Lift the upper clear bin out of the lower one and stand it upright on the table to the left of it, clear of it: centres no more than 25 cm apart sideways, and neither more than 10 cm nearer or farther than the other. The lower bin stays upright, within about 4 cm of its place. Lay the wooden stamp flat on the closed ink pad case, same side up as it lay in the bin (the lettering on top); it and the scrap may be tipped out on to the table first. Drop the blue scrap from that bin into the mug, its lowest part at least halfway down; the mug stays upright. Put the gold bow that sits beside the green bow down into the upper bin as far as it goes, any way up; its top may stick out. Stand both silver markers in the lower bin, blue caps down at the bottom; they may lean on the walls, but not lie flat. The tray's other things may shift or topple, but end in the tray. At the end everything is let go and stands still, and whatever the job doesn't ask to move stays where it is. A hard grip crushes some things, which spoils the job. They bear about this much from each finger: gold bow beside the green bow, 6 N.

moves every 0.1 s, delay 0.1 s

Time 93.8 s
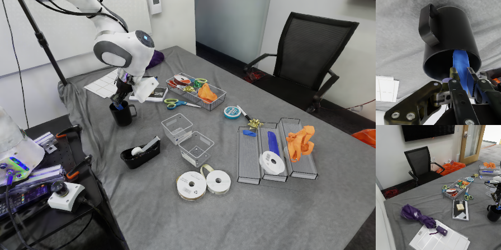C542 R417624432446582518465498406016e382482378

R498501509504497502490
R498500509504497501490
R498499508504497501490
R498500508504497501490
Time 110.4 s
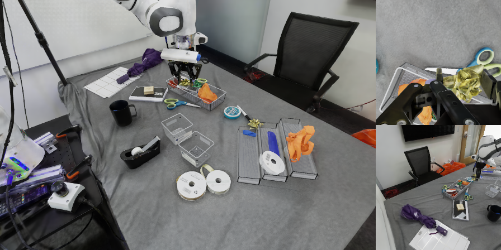C542 R492614446496600501406496533053e398499396

R484493459501495500500
R483493455501494500500
R486494463501495500500
R485493462501495500500
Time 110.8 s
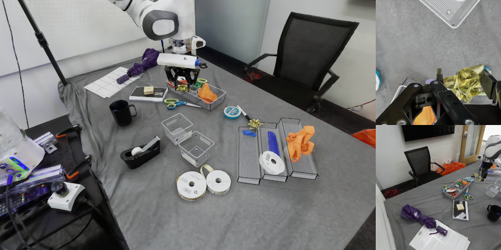C542 R489614434496600500404496529053e394494391

R485493461501495500500
R485493457501495499500
R487493465501496499500
R487496464501496499500
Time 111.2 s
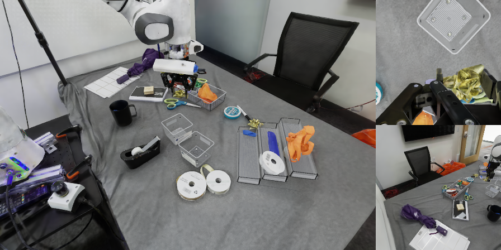C542 R487613422496600500403496525053e391490386

R486499463501495500500
R486502460500494500500
R489515468500495500500
R491528478501496499500
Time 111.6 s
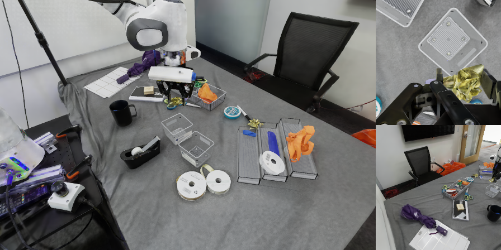C542 R484614411495600500403495522053e389487383

R493529490
R496534497
R500533501
R502532502
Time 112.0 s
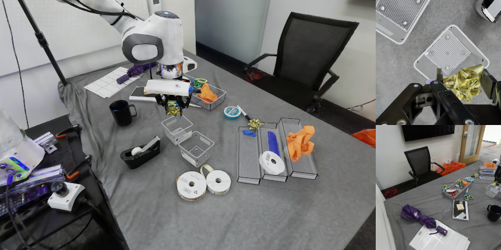C542 R481623406496600500402496520053e390488382

R503527503
R503523503
R504518503
R504515503
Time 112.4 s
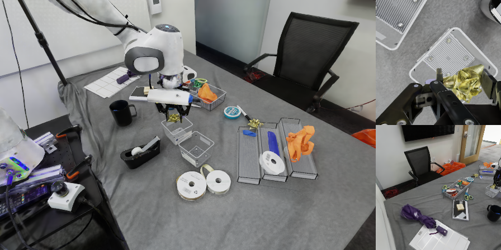C542 R481631406496600500402496520053e394491383

R504513504
R505512504
R505512504
R505512504
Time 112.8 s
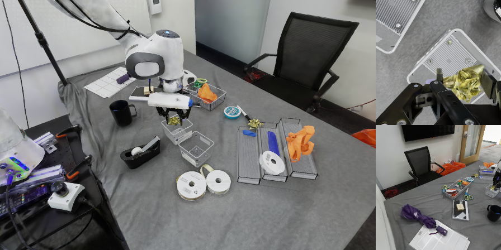C542 R480634406496600500402496520053e396493383

R505511504
R505508504
R505505504
R506503504
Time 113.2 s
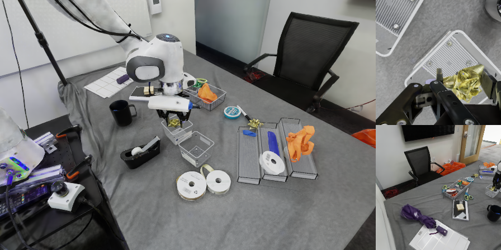C542 R480637406496600500402496520053e397494384

R506502504
R506502504
R506502504
R505502504
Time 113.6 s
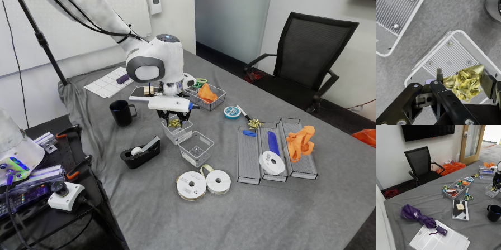C542 R480637406496600500402496520053e397494384

R504502504
R503501503
R501501502
hold
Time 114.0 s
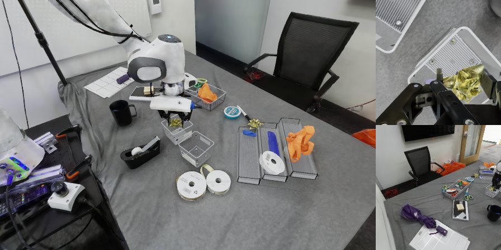C542 R482637407496600501402496519053e398495384

hold
hold
hold
hold
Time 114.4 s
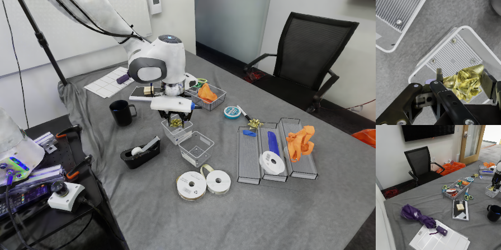C542 R482638407496600501402496519053e398495384

R499499500499500500513
R499499500499500500513
R499499500499500500510
hold
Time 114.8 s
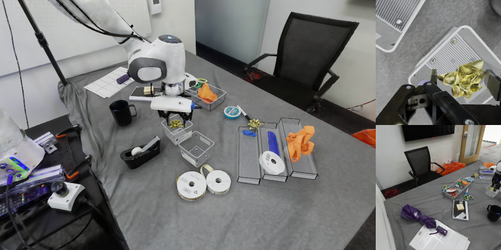C542 R482638407496600501402496519065e398495384

hold
hold
hold
hold
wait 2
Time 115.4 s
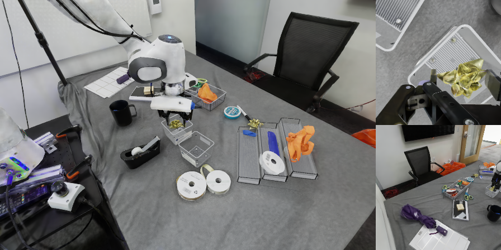C542 R482638407496600501402496518066e398495384

R500484498
R501469497
R502454503500504500500
R502444509500507499500
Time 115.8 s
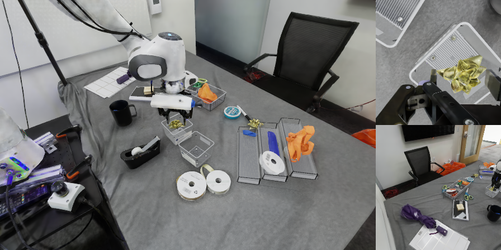C542 R482634408496600501402496518066e397494384

R501456523501513498500
R499472535502518498500
R498489533502517498500
R499500537503519498500
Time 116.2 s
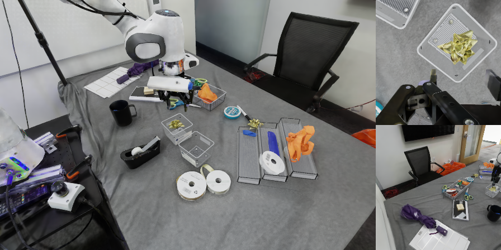C542 R484621415500600502404499529066e391489384

R502504539504522497500
R506504533504519497500
R508506537504520497500
R510507541504522496500
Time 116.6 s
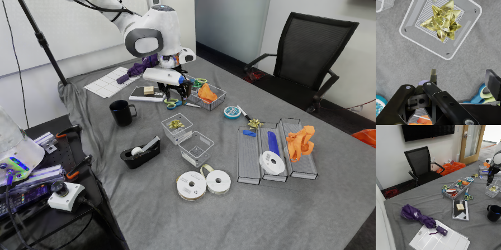C542 R483621426502600504411500545066e390489388

R511507536504520496500
R510508539504520496500
R511508542504522496500
R511507535504519496500
